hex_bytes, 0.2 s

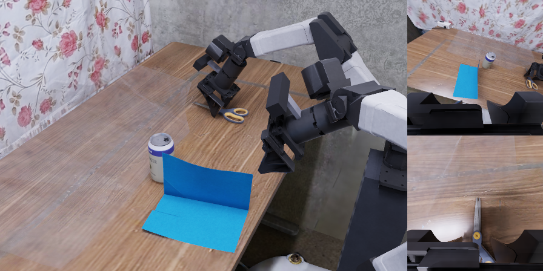R 54 717 1170, -42 87 26, 53 0 85, 69. L 128 531 675, -76 59 27, 22 -16 96, 61. Camera 732, 0 57 82, 100 0 0

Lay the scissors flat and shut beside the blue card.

8017F67FE8028067F9135800800800800800800315
